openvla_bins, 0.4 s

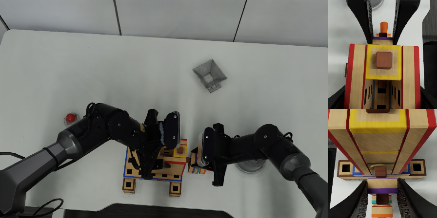R 85 128 836, -64 27 72, 7 -91 41, 31. L 5 105 792, 50 38 78, -7 91 -40, 63. Camera 943, 0 -40 -92

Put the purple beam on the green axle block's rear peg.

129 128 128 128 128 127 0 128 128 128 128 128 128 58
